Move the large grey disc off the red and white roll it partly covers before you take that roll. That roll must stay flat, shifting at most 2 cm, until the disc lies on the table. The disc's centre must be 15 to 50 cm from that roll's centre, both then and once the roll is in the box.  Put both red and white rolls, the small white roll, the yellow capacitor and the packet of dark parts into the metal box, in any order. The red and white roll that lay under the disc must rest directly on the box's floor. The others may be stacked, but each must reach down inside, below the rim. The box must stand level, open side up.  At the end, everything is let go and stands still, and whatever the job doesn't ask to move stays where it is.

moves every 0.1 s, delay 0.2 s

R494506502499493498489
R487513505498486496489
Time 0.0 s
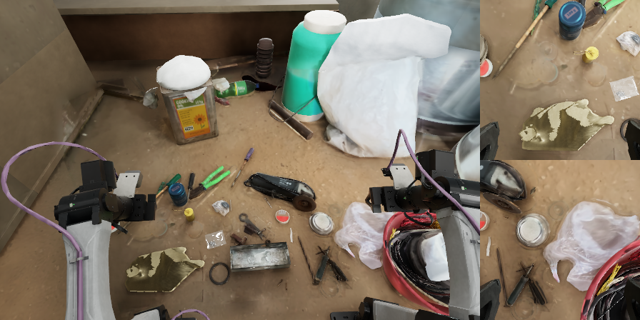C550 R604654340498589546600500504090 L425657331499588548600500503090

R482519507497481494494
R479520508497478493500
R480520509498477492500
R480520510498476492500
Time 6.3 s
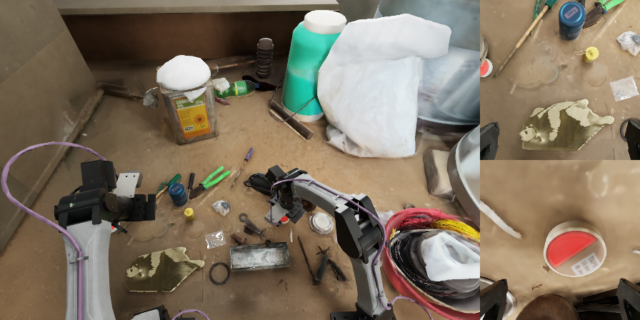C550 R544722358512599503429507570080 L425657331499588548600500503090

R494513508503500502500
R496512505
R498513502
R499514500
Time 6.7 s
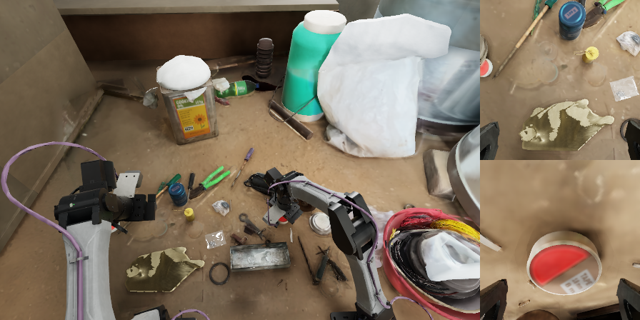C550 R543726360511599505429505570080 L425657331499588548600500503090

R499513500
R499513500
R499511500
R500508499
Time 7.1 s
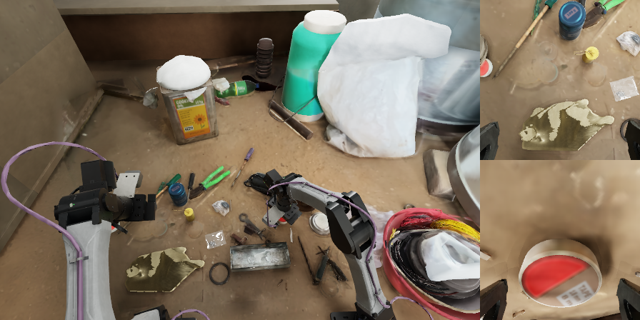C550 R543729360511599505429505570080 L425657331499588548600500503090

R500506499
R500504499
R500504499
R500504498
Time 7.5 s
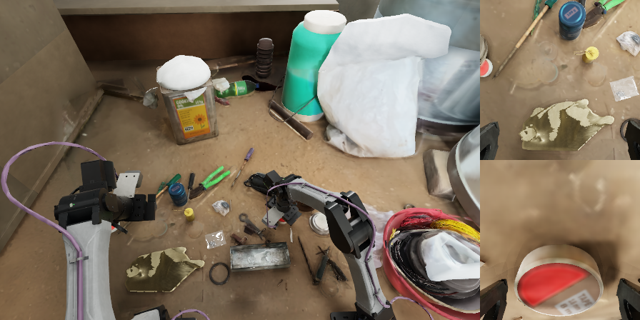C550 R542730360511599505429504570080 L425657331499588548600500503090

R500503499
hold
hold
hold
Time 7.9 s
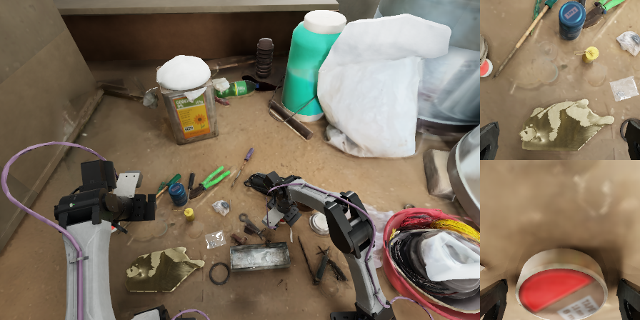C550 R543731360511599505429504570080 L425657331499588548600500503090

hold
hold
R499500499500500500494
R500500499500500500494
R500500499500500500488
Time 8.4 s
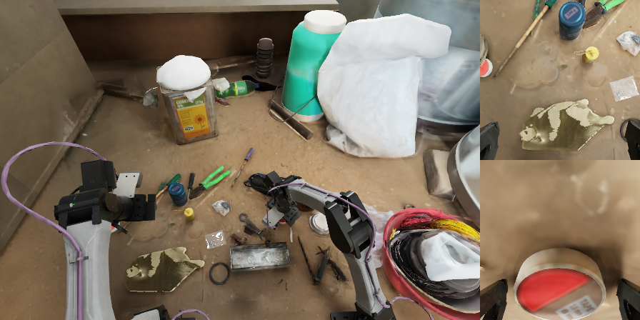C550 R543731360511599505429504570077 L425657331499588548600500503090

R500500499500500500488
R500500500500500500488
R500499500500500500488
R500499500500500500488
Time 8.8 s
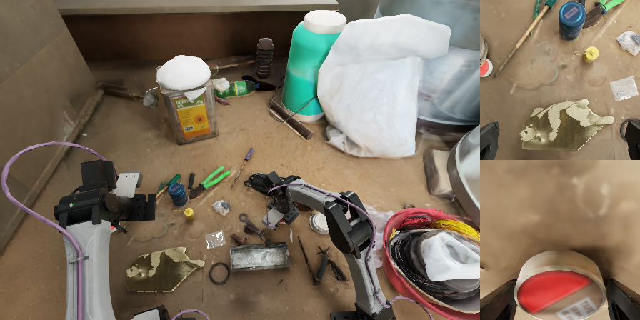C550 R542731360511599505429504570060 L425657331499588548600500503090

R500499500500500500488
R500499500500500500494
R500499500500500500494
R500477500500500500494
